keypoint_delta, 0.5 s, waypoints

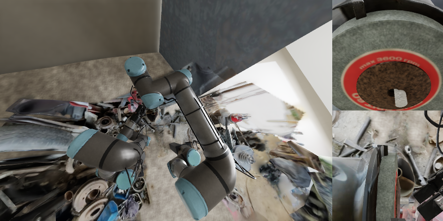R -45 602 255, 10 99 4, -92 11 -37, 0. L -75 715 247, 48 1 88, 0 100 -1, 87. Camera 1135, 12 96 26, 99 -12 0

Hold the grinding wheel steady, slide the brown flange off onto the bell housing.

R501505499496500499504499502 L509498503498500501498500501
